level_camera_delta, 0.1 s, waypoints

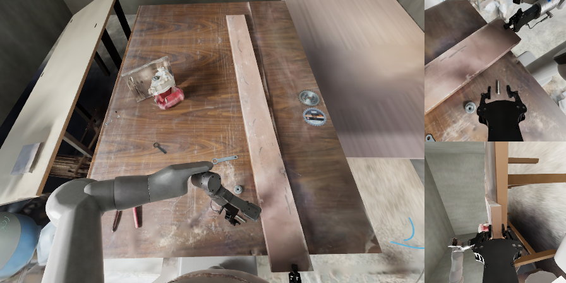R 275 841 -71, 9 15 98, -1 99 -15, 28. L 89 793 109, 49 82 -30, -51 0 -86, 46. Camera 854, -2 88 48, 100 2 0

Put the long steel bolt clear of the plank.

R493506498497498501472 L500500500500500500501
